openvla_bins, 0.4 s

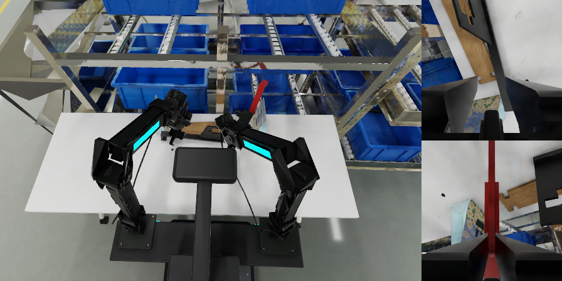R 126 -28 986, 27 -11 96, -88 -43 20, 5. L -102 -50 959, 21 18 96, -35 93 -10, 35. Camera 1004, -1 -46 -89

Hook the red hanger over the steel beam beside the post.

142 127 120 163 122 84 0 148 121 147 90 148 92 103
